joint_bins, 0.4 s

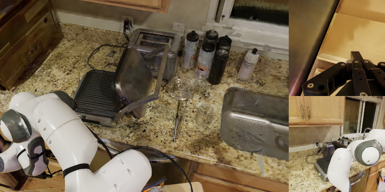R joints 35 74 13 -90 -88 125 135, 466 321 -199, 51 -44 -74, 38 89 -26, 0. Camera -251 -59 1046, 64 -8 -77, -13 -99 0

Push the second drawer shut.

127 150 122 155 128 134 121 0
